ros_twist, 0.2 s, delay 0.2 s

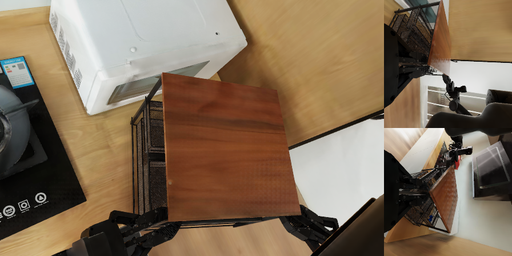R 63 -335 250, 81 51 -30, 53 -85 -2, 11. L 149 -81 250, -3 -99 -12, -100 2 6, 9. Camera 197 153 817, 16 -51 -85, -36 -83 43

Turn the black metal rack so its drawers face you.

right_twist: {linear: {x: -0.024, y: 0.052, z: -0.001}, angular: {x: 0.00, y: 0.00, z: 0.00}}
right_gripper: {position: 0.000}
left_twist: {linear: {x: 0.037, y: 0.019, z: -0.001}, angular: {x: 0.00, y: 0.00, z: 0.00}}
left_gripper: {position: 0.000}
